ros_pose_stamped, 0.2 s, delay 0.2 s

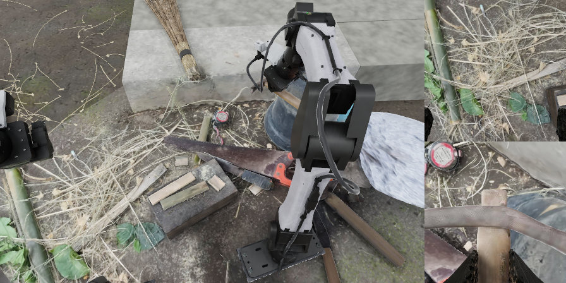R 385 -345 231, 33 2 -95, 35 -93 10, 24. L 267 254 356, 45 1 -90, 1 -100 0, 94. Camera -100 7 795, 53 -18 -83, -32 -95 0
right_pose: {position: {x: 0.3847, y: -0.3449, z: 0.2312}, orientation: {x: 0.969, y: 0.182, z: 0.164, w: 0.021}}
right_gripper: {position: 0.0235}
left_pose: {position: {x: 0.2673, y: 0.2537, z: 0.3557}, orientation: {x: -0.973, y: -0.006, z: -0.229, w: 0.002}}
left_gripper: {position: 0.0940}

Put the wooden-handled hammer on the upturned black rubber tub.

right_pose: {position: {x: 0.3941, y: -0.4087, z: 0.2540}, orientation: {x: 0.967, y: 0.157, z: 0.191, w: 0.066}}
right_gripper: {position: 0.0000}
left_pose: {position: {x: 0.2673, y: 0.2536, z: 0.3558}, orientation: {x: -0.973, y: -0.006, z: -0.229, w: 0.002}}
